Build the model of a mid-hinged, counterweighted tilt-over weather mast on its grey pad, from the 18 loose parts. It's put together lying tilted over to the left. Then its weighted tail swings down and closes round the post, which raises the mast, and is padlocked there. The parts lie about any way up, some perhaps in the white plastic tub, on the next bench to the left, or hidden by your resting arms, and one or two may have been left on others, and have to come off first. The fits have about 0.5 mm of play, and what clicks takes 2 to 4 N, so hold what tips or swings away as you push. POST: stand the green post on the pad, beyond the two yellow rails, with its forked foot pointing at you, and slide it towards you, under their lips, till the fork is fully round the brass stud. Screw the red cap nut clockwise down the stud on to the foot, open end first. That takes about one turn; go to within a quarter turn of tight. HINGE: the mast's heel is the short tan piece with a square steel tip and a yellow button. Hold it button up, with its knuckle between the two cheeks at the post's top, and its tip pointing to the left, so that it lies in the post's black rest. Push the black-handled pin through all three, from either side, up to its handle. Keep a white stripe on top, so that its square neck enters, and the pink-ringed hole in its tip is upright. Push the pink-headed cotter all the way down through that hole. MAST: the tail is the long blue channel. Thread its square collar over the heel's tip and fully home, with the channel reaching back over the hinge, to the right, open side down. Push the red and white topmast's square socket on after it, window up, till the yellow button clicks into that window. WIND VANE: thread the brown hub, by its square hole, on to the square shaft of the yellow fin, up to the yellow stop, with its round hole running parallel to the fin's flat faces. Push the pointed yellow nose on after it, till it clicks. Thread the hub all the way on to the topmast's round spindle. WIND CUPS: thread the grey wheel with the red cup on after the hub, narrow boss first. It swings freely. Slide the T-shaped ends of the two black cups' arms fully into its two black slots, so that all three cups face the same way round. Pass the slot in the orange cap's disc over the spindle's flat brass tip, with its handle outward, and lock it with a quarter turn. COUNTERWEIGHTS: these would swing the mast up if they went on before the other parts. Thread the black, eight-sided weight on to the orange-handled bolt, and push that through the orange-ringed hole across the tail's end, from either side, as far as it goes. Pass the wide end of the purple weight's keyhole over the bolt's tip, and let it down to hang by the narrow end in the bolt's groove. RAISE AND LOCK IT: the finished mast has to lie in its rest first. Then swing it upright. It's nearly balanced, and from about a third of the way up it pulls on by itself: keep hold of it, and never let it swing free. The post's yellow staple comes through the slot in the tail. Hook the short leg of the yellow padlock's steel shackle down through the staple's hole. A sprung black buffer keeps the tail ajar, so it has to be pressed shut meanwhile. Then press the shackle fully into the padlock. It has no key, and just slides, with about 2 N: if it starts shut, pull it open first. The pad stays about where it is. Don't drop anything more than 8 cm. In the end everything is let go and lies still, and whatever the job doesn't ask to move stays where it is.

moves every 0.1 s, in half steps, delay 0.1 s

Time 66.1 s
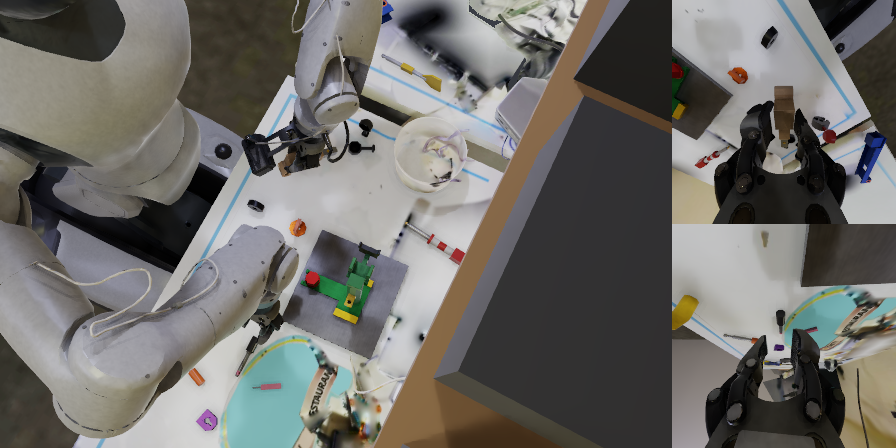C573 R463785285485594470589501455032e440670259 L483770364474596491459498591027e512660428

L532444457503478496490
L535446453503478496490
L523462466501488497490
L522464464501488497490
L525456456504482498490
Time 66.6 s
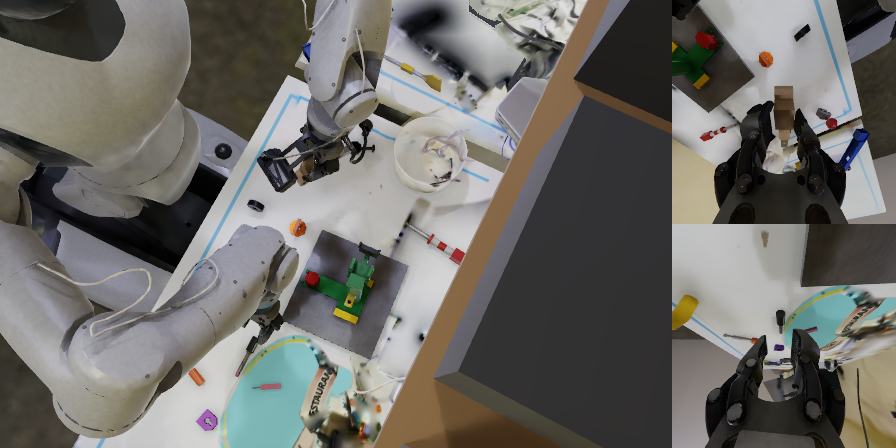C573 R463785285485594470589501455032e440670259 L490760356478597490445496583027e511652425

L534448447503480496490
L521464462501488497490
L521466462501488497490
L525458456503482496490
L533450445502480495490
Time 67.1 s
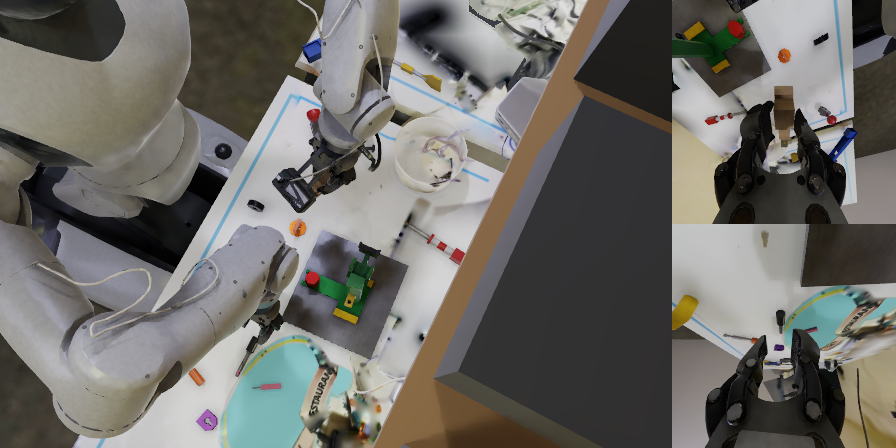C573 R463785285485594470589501455032e440670259 L497751347482598491432494574027e510646418

L521466462501488497490
L520468461501488497490
L524460454504482498490
L530452444503482496490
L519466459501488497490e495496476
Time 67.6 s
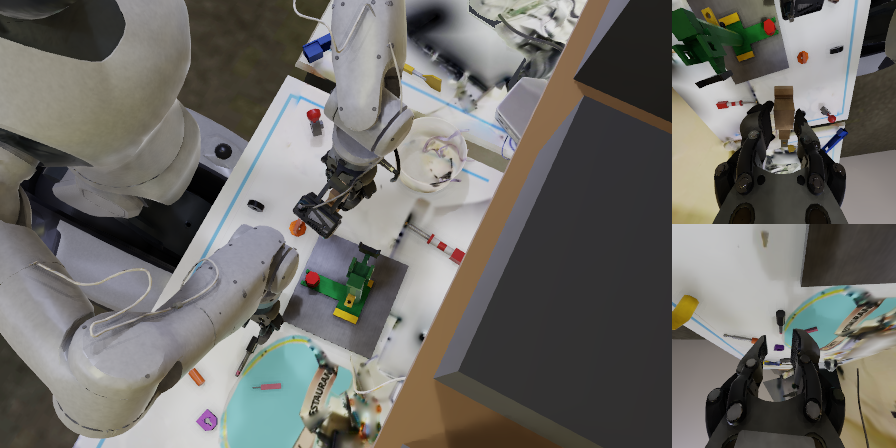C573 R463785285485594470589501455032e440670259 L504741337486599492422494562027e507641410

L519470457503488496490e495502473
L521468449503482496490
L525460438502480495490
L515472459503488496490
L511488452503492496490
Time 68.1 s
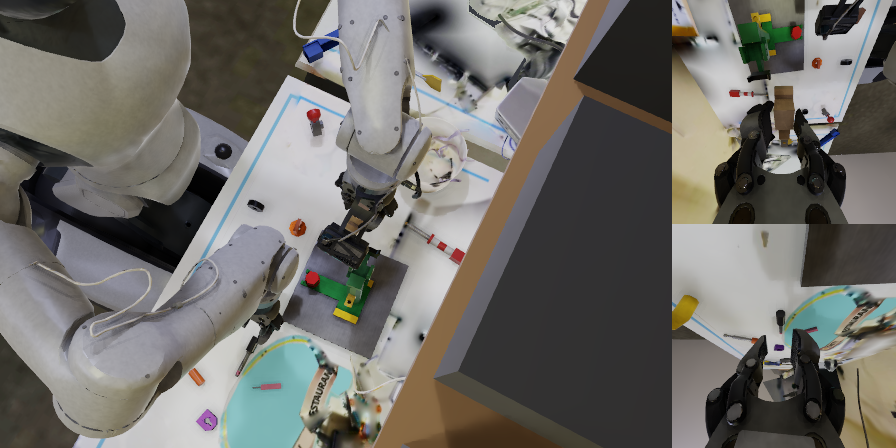C573 R463785285485594470589501455032e440670259 L511733326492600494413496549027e504639400

L510502445505490493490
L506506445505490493490
L501506457503492496490
L499504471e496520475
L496512484500498500490
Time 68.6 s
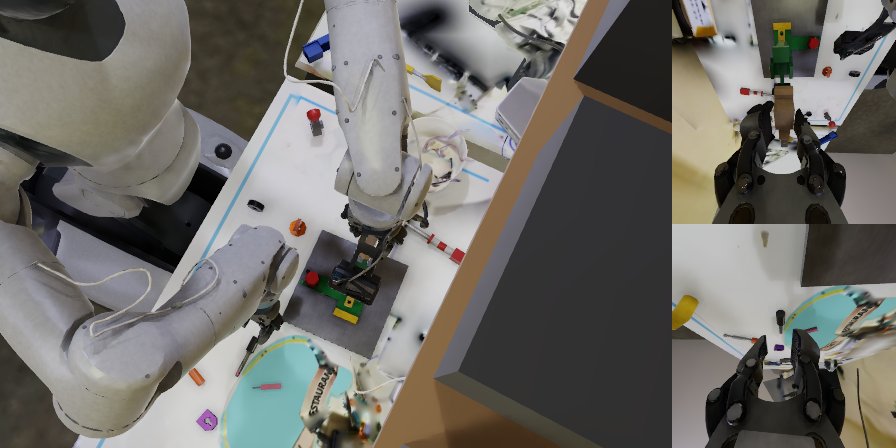C573 R463785285485594470589501455032e440670259 L514733315498600498409500542027e501642388

L495518487
L493520490501500502490
L494516492
L495514491
L496514493500500500490
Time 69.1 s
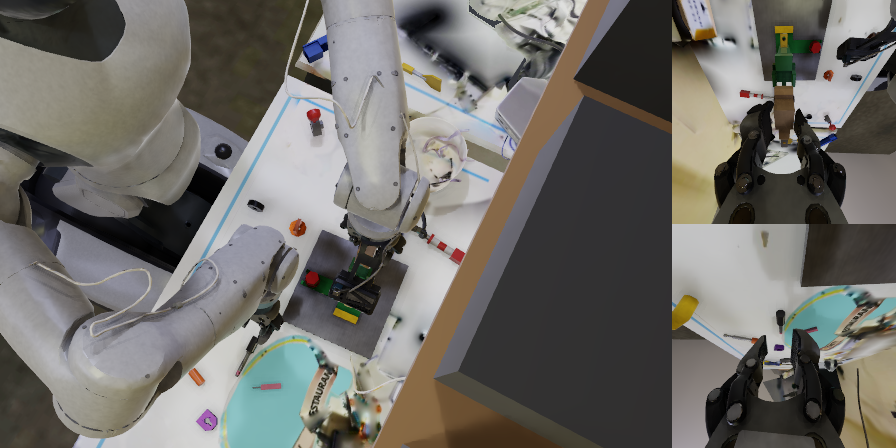C573 R463785285485594470589501455032e440670259 L514737313499600499409500541027e501645385

L495514494
L495514494
L496510493
L496504496
L494502496
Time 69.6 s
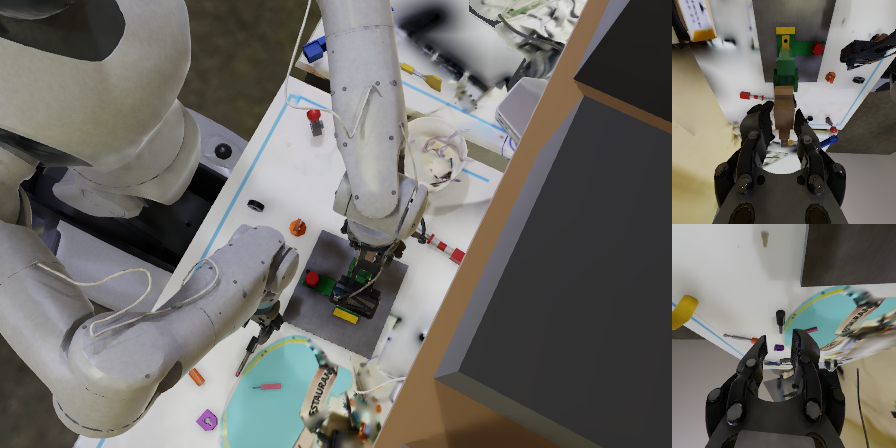C573 R463785285485594470589501455032e440670259 L515739312499600499409500541027e501647383

L495500498
L495500498
L495502498
L496500497
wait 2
R499520494499502498500
R496538488
R493532490
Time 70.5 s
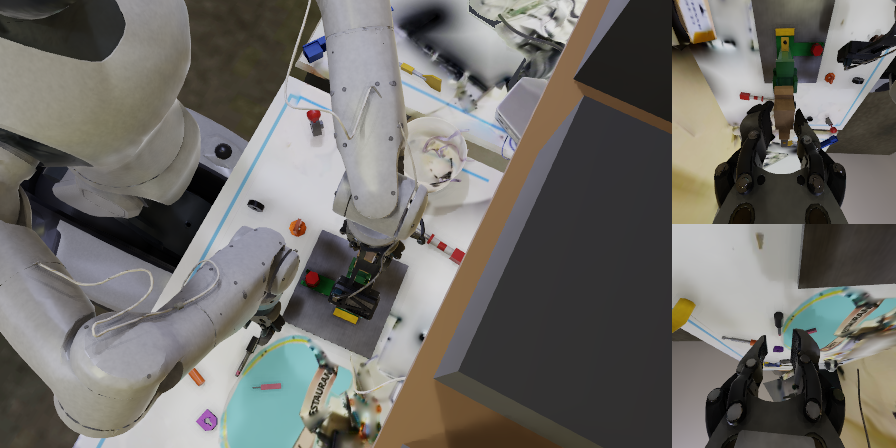C573 R464788285486594470589499455032e440671260 L514739312499600499409500541027e501647383

R494528492499502503500
R496528493
R495526494
R495522494
R496518496
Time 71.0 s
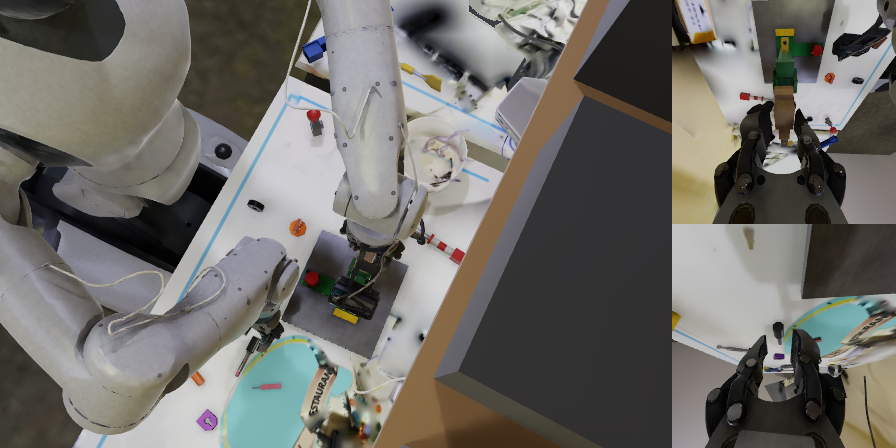C573 R463794283485594470589500453032e441675260 L514739312499600499409500541027e501647383

R496516496
R496516497e495516494
R496510497e493514495
R495510498
R496512496
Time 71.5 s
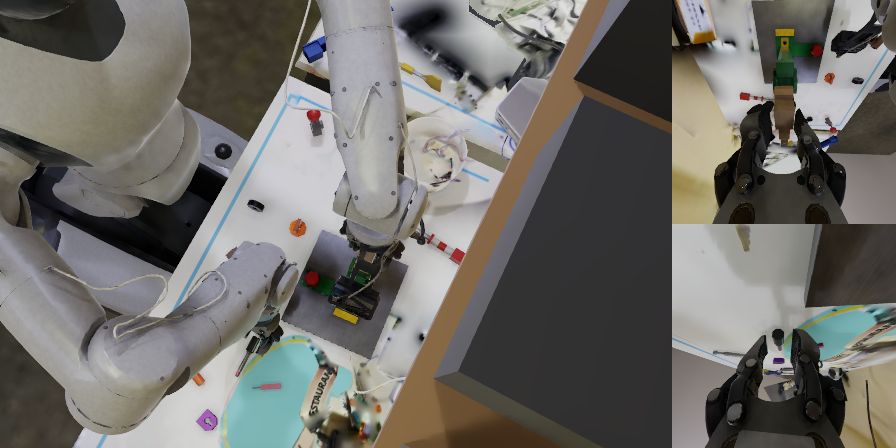C573 R462798282485594470589500454032e441678260 L514739312499600499409500541027e500647383

R496512496
R496506497500502500468
R497502499500500500468
R497502499500500500481
R497502499500500500485
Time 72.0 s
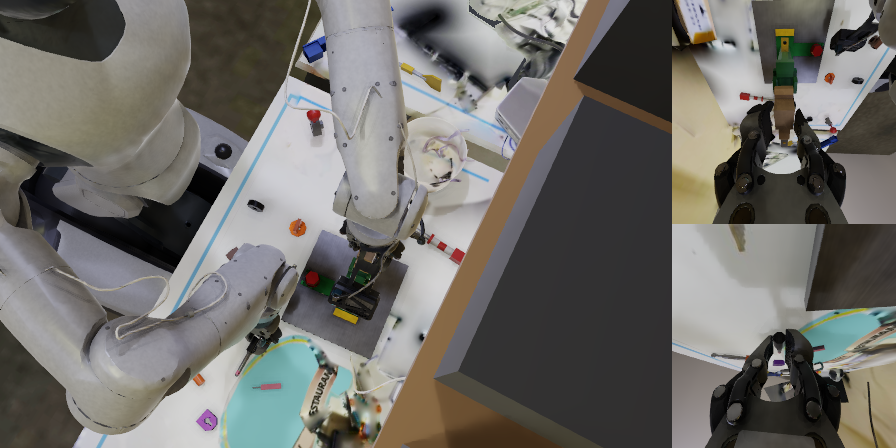C573 R462799281485594470589500454015e440679260 L514739312499600499409500541027e500647383

R497502499500500500485
R497502499500500500485
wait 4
R499472503
R500442504502496499490
R515436512504484489490
R522444520504472482490
R519456529504468482490
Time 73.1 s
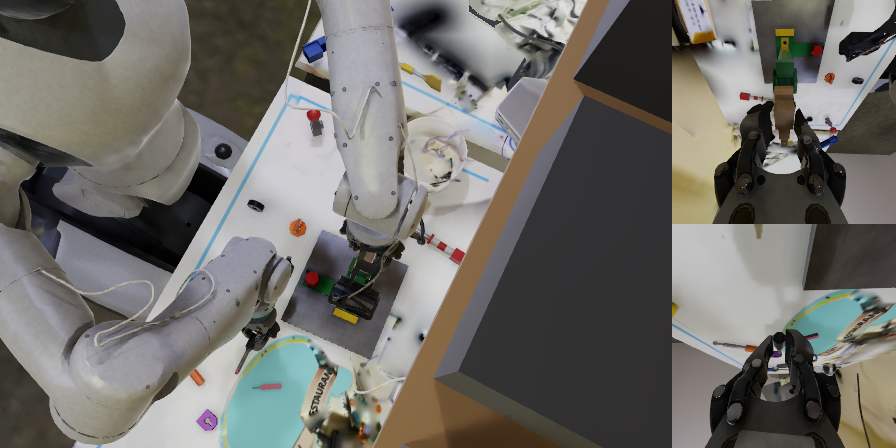C573 R463790283491595470592496461015e438673257 L514739312499600499409500541027e500647383

R519464529504468482490
R519466529504468482490e485480488
R516466528504468482490e482484487
R517468529504468482490
R516468528504468482490
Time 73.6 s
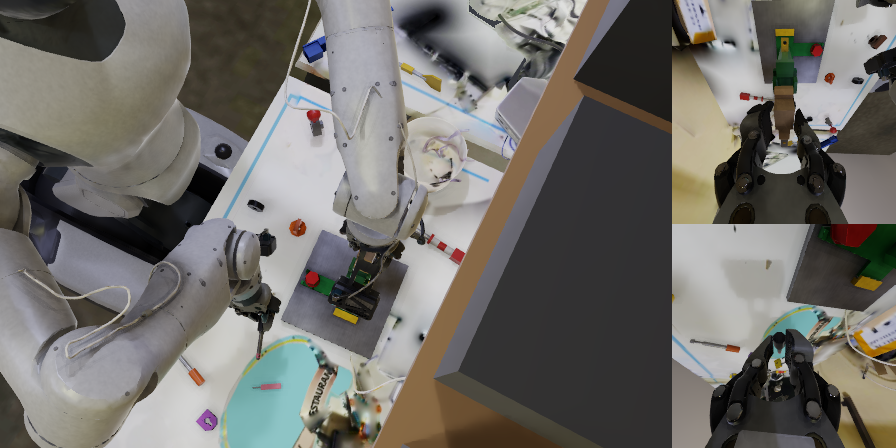C573 R468781291516596475598481489015e435666255 L514739312499600499409500541027e500647383

R516468528503468480490
R516468528502468481490
R516468528503468483490
R518468527504468482490e478482488
R517468525504468482490e475484486
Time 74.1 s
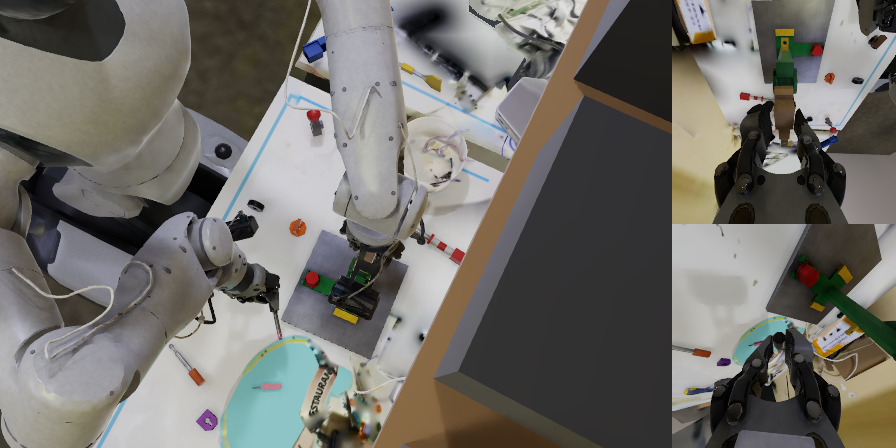C573 R473774299538591487592464518015e432660254 L514739312499600499409500541027e500647383

R514468527504470482490
R515468526503470483490
R517468525503468483490
R517468525504468482490
R516468523504470482490
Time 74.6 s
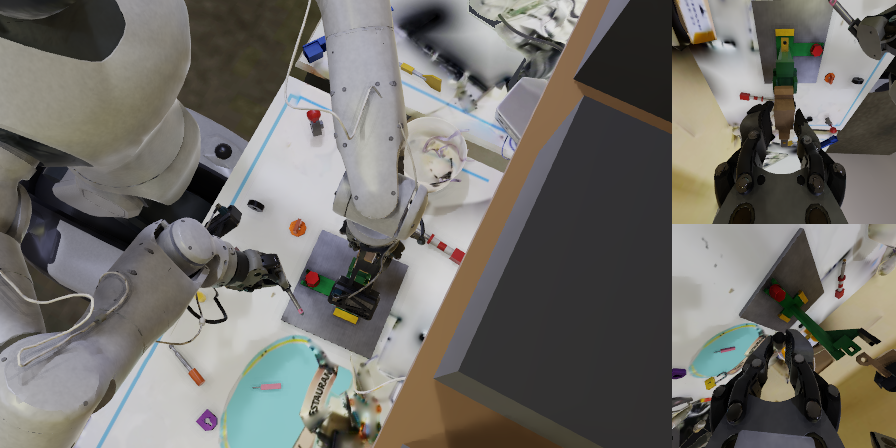C573 R478766307554584505575449541015e427655251 L514739312499600499409500541027e500647383

R516468523502470481490
R517468525502468481490
R517470525504468482490e480490492
R521468523503470480490e479492490
R523468520503472480490
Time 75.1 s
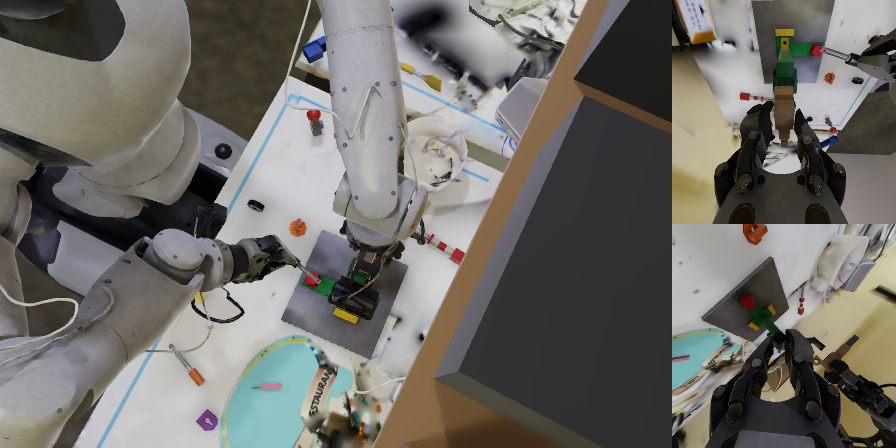C573 R481758315563573527550436559015e423651250 L514739312499600499409500541027e500647383

R522470522504470482490
R523480506501482488490
R523490493499494494490
R520494495
R518494495498498496490
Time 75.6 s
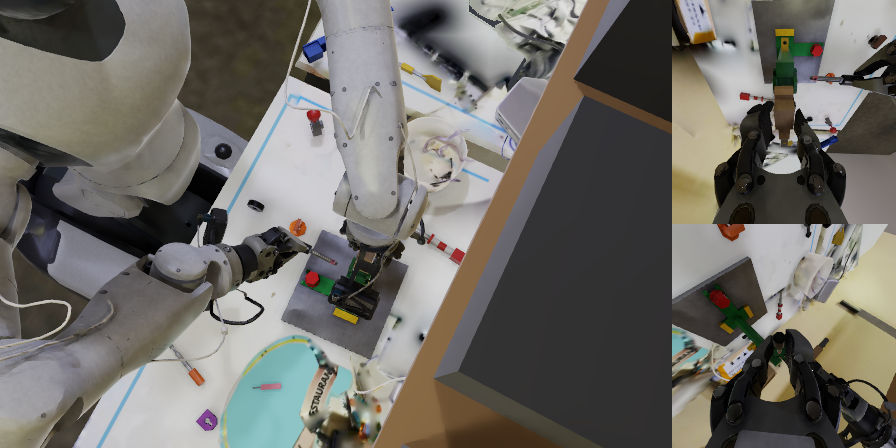C573 R486754318564566540533430564015e422650250 L514739312499600499409500541027e500647383

R519494497498496496490
R519494497
R518492495500496496490
R511494499
R507498496
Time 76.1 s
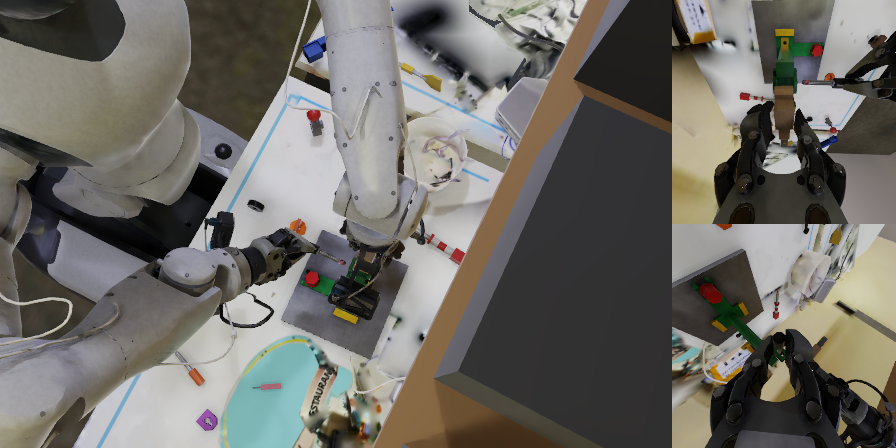C573 R489753318564565541529430565015e422650250 L514739312499600499409500541027e500647383

R504498498
R504498498
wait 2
L498512501502500499490
L496520502504498500490
L499518503
L501514502
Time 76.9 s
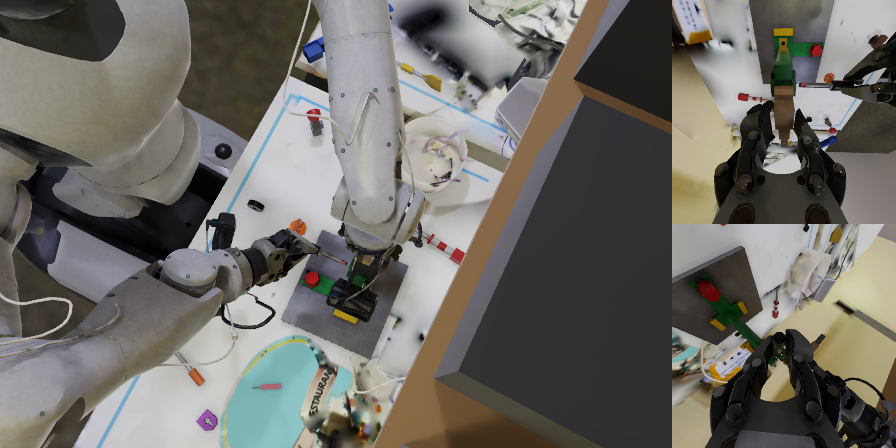C573 R490753317564564541529430565015e422650250 L513741311499600500409499541027e500648382

L501514502
L501516502
L501514502
L500514500
L500514500
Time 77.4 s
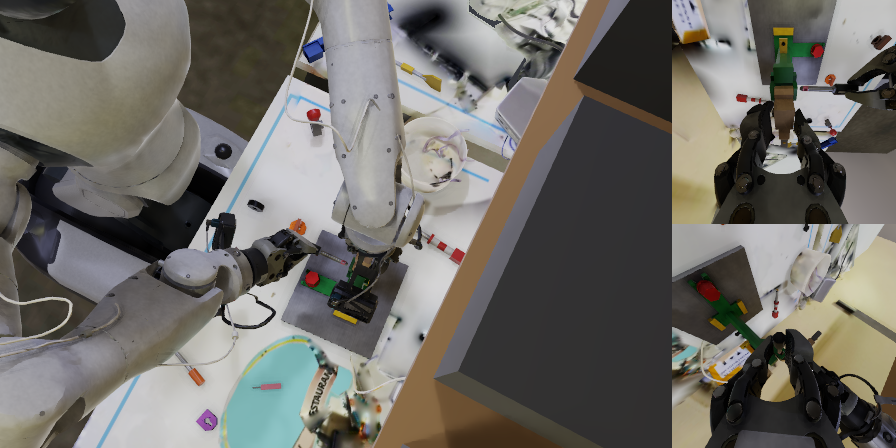C573 R490753317564564541529430565015e422649250 L513744311499600500408499540027e500650381

L501512502
L501508502
L501504502
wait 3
R504498500502498499490
R506496499503494496490
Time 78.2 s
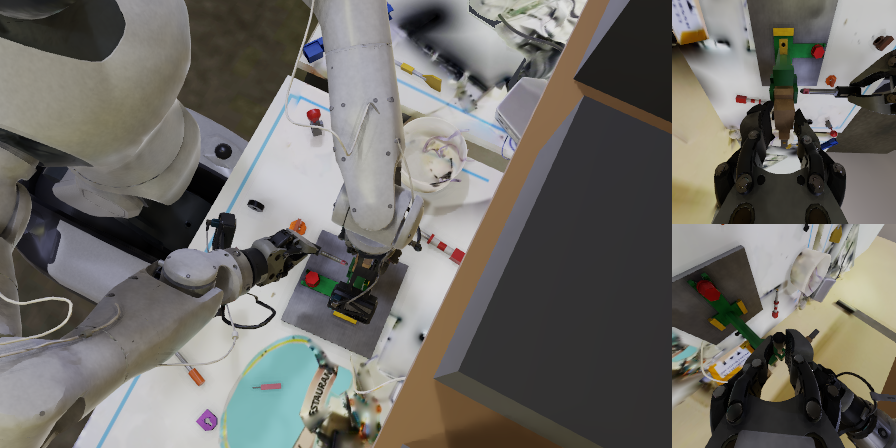C573 R490752317564564542528429565015e422649250 L513745311499600500408499540027e500651381

R509498495
R512502492
R511502495
R511500495
R511500495
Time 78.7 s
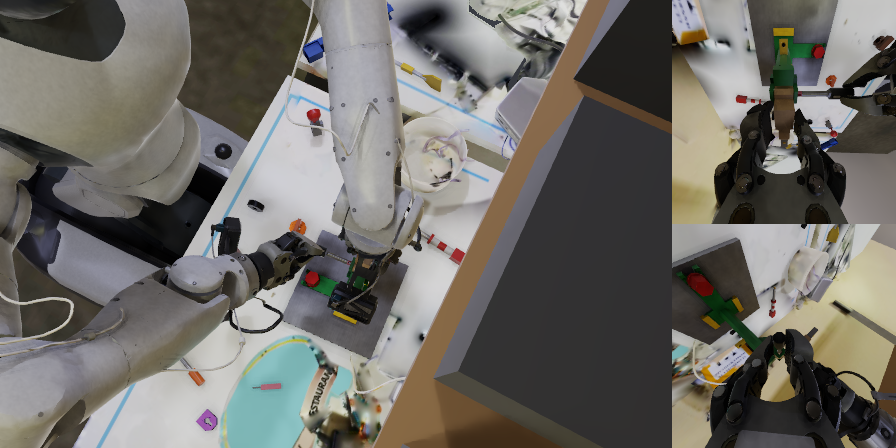C573 R493752316564563544526428565015e422650250 L514745311499600500408499540027e500651381

R507500496
R504500498
hold
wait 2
R513500495
R522500491
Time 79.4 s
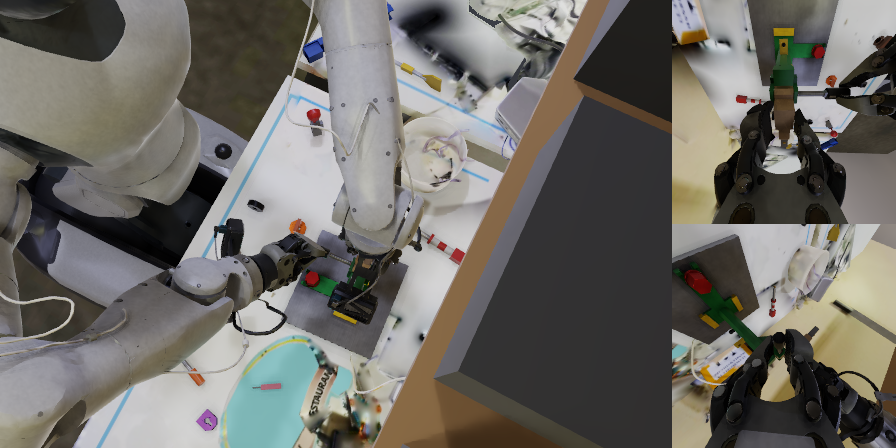C573 R494752316564563544526428565015e422650250 L514745311499600500408499540027e500651381

R521500492
R514500493
R516500492 L496502502
R521498487 L496502502
R522496486 L496502502
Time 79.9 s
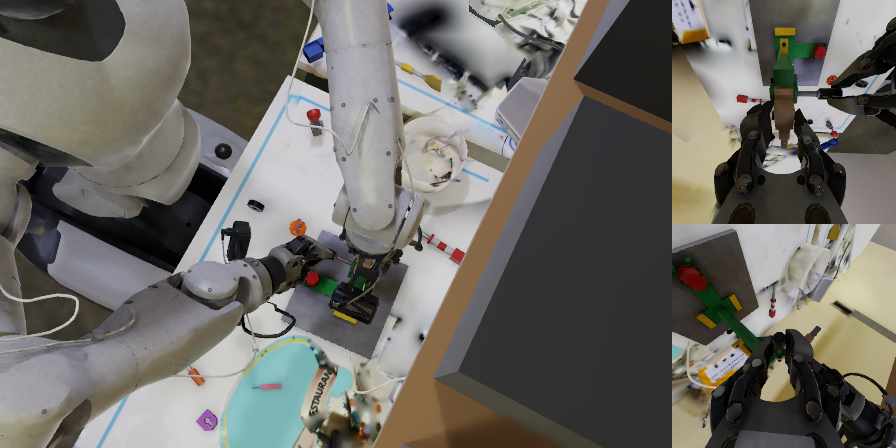C573 R496753315563563545526428565015e423650251 L514745311499600500408499540027e500651381

R523496484 L495502503
R527496482 L495502503
R511498495 L496502502
L496502502
L496502502
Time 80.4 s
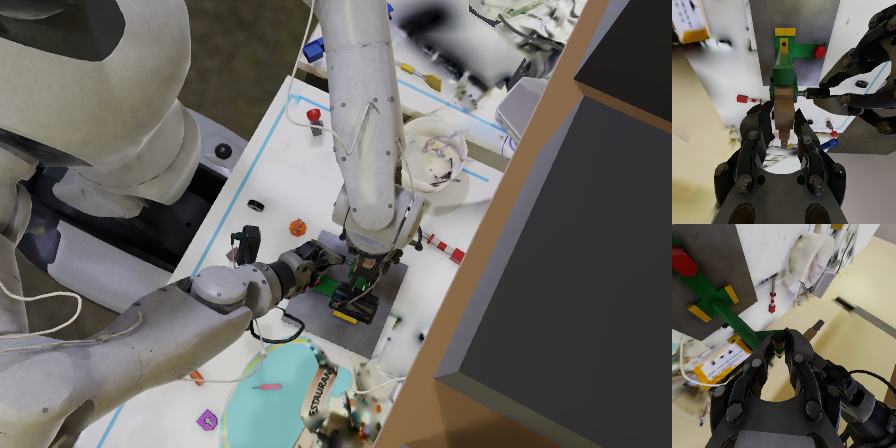C573 R500752313564563544526428565015e424650251 L514745311499600500408499540027e500651381

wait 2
R505500497
R511500495
R514500493
R511500495
R512500494
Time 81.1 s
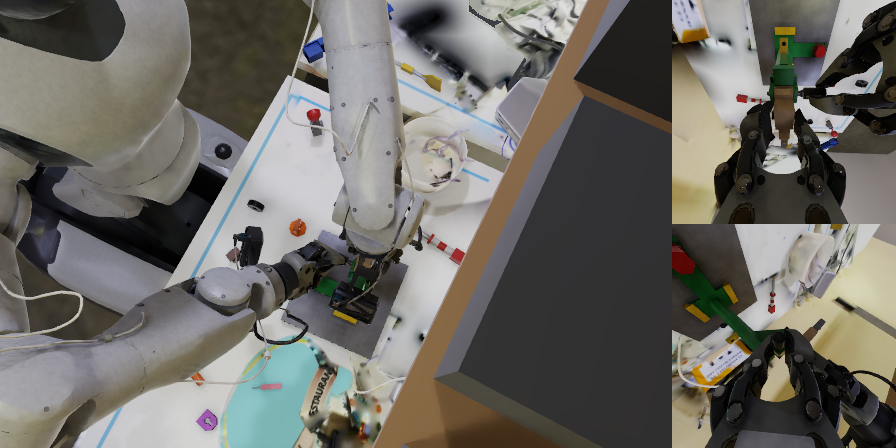C573 R502752313564563544526428565015e424650251 L514745312499600500408499540027e500651381

R515500490
R513500491
R508500494
R504498496
R504498496
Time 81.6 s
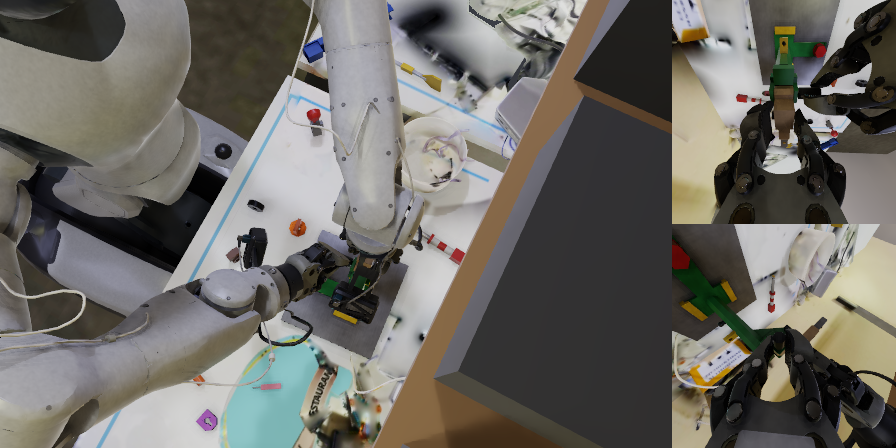C573 R503752312564563544526428565015e425651252 L514745312499600500408499540027e500651381

R504500496
R504500496
R504500496
R504500496
R504500496
R504498496
R504498496
R504500496
R504500496
R506500495
R508498494
R508498494
R508500494
R508500494
R506498495
R504498496
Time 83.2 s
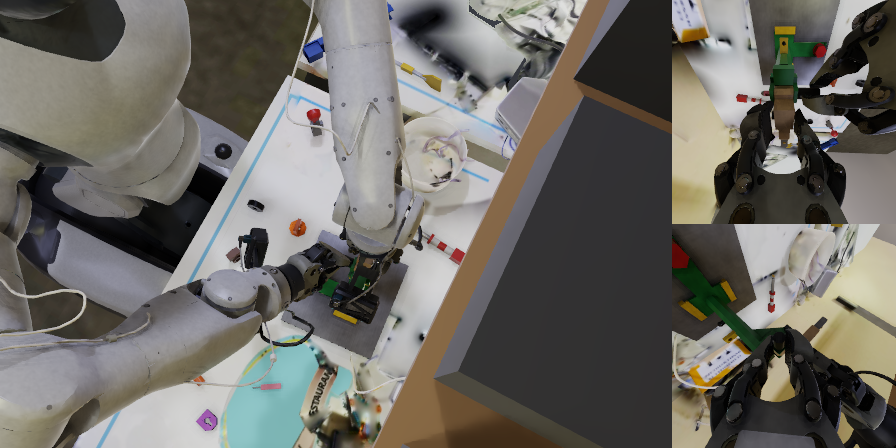C573 R504752312564563545526428565015e425651252 L514745312499600500408499540027e500651381

R504500496
R504500496
R504498496
R504498496
R503500496
R503500496
R504500496
R504498496
R504498496
R503500496499502498514 L497502499499502503514
R503500496499502498512 L497502499499502503512
R501500497500500500509 L497502499500500500510
R493502504 L505496497
L505494497
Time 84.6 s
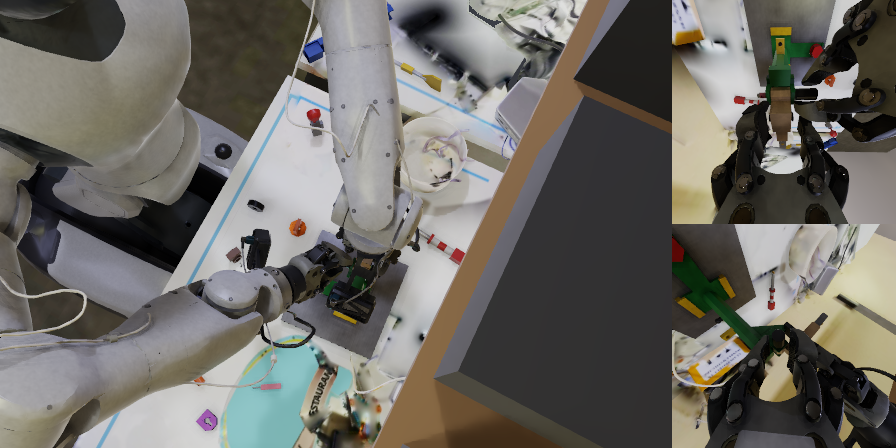C573 R505752311565563544526428565026e425651252 L513747312498600501409498541038e501651381

L505494497
L505496497
L504498498
hold
hold
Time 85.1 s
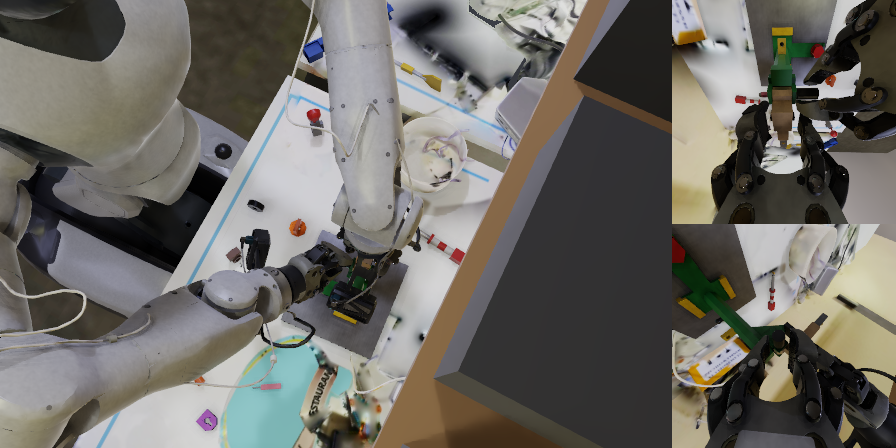C573 R504752311564563544526428565026e424650251 L513746312498600501409498541038e501650382

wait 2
R483482488 L500472500
R465466475 L502444499
R461464464499510503500 L501436497490498503540
R460468460501518506500 L503442501483496506540
R469486466505526509500 L505468506473494509540
R480504470506534512500 L505490506465494511530e538504588
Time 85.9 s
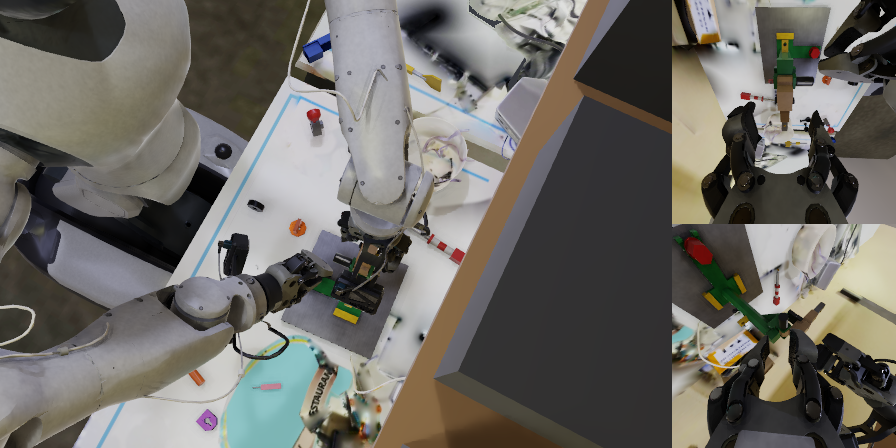C573 R496746304566565539534429562026e414645248 L514734311496600491408500539075e502645389

R481514476505534515500 L505502515466494513518e540520592
R480512479505534515500 L501504511464494514507
R483512480506534512500e482516487 L502504513466494513500
R483512480506534512500e484520486 L502504513466494513500
R479514481507534514500 L504504512466492513500
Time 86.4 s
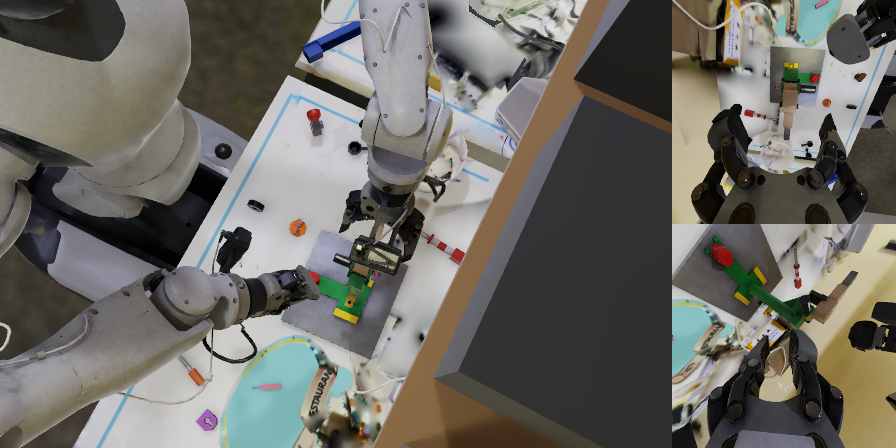C573 R491749297567571521560432543026e409647246 L517733313489591459406503533099e510648410

R479514481507532514500 L502504513466492513500
R481516480505532515500 L502504513466494513500e509552576
R483516480505534515500 L505504513465494515500e505558572
R482516482507534514500 L504506512465492515500
R482516482507534514500 L504506512466492513500
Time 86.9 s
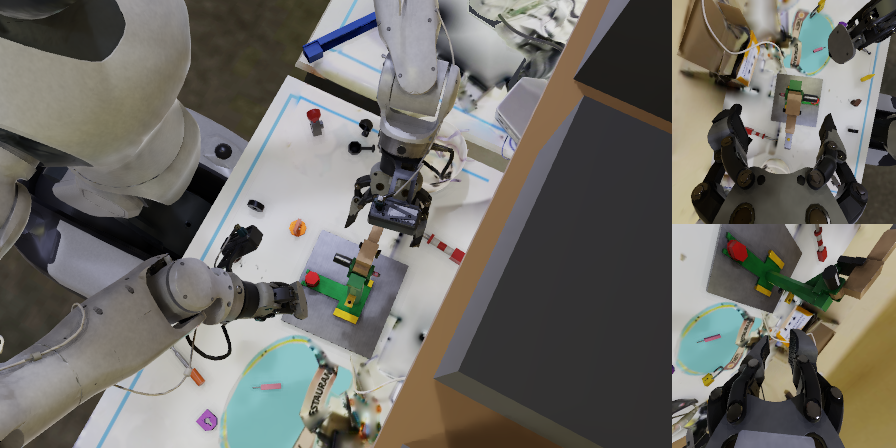C573 R486752291561579504578439517026e408649244 L519732315484571431404503526099e512658429

R484518481505534515500 L501504511466494513500
R486518480505532515500 L505506513466494513500
R489518479505532515500e506522495 L504508512474494511500
R491518478505534513500e506526495 L501508511482496509500
R491520478506534512500 L502502504491498505500
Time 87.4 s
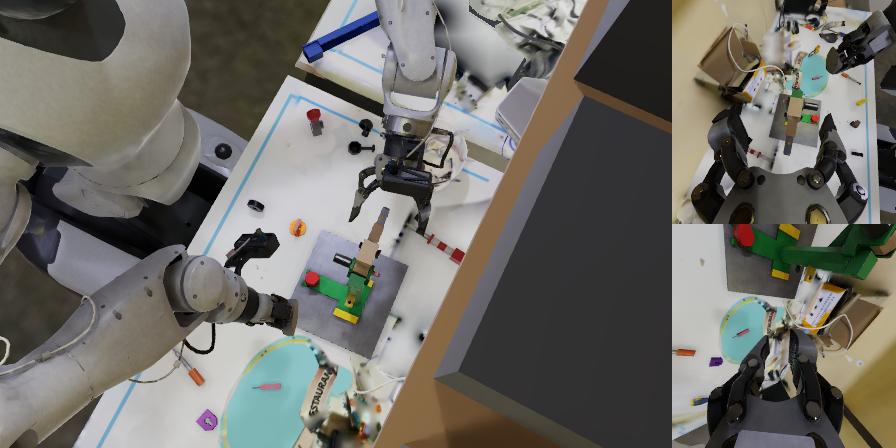C573 R482757285548587491586451487026e410653244 L520733317482547413402501521099e510668439

R491522478507534514500 L501504502e497514508
R493522477505534515500 Le498512505
R494522479505534513500
R494524479505534513500 L498504501
R494524479505534515500 L499504503
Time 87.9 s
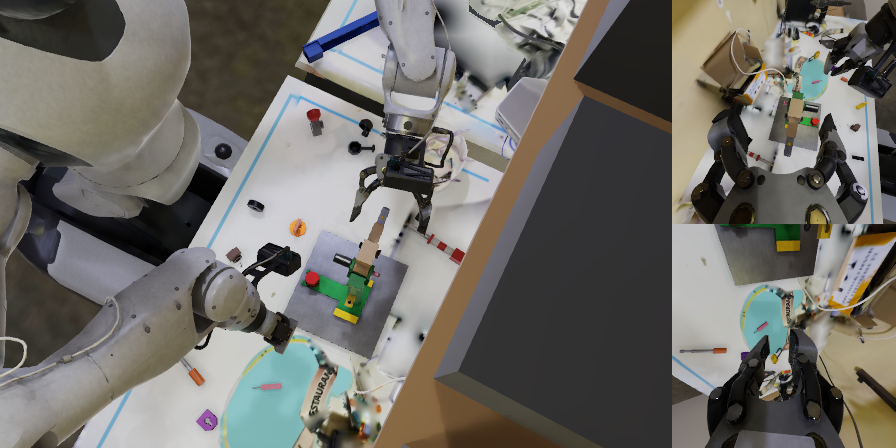C573 R479762279533593483583463457026e413657244 L521733317482544412402500520099e510670440

R495524478505534515500
R498524479505534515500
R498526479505534515500e513530500
R498526479506534512500e511534499
R496528479507534514500
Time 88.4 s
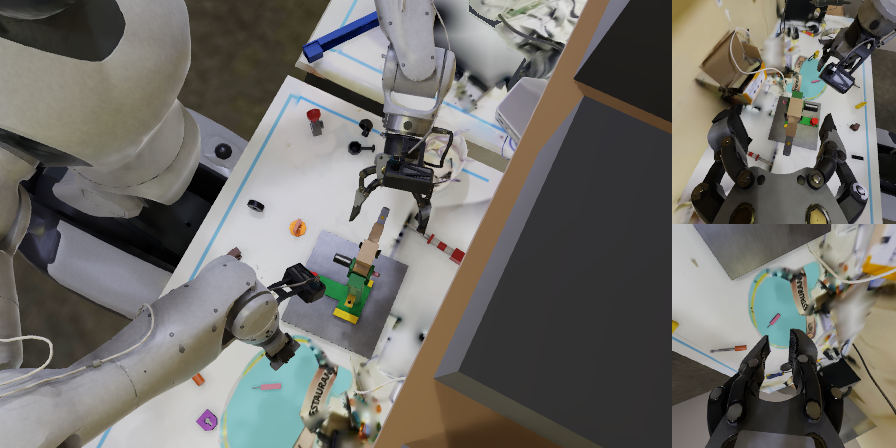C573 R477768274514597481569477431026e418662245 L521733318482545412402500520099e510671441

R495528478505536515500
R500528478505536513500
R498530479505534515500
R500530478505534515500
R501530479505534515500
